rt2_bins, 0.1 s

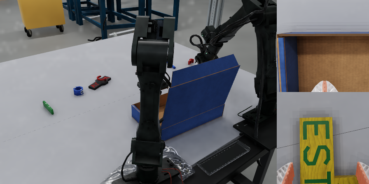R 426 -378 47, 47 -10 -88, -21 -98 0, 61. L 261 91 91, 25 -1 -97, -5 -100 0, 0. Camera -404 589 625, 71 -48 -51, -56 -83 0

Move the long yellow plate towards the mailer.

0 128 128 128 128 128 128 81 128 128 128 128 128 128 255
